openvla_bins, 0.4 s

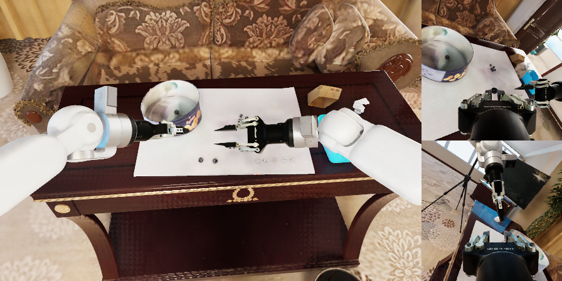R 19 -8 843, -95 6 30, -1 -99 14, 32. L -68 -24 850, 65 -1 76, 75 -9 -65, 14. Camera 765, 0 -66 -75

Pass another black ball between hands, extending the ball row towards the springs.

108 126 128 129 128 128 78 142 137 120 125 154 125 0
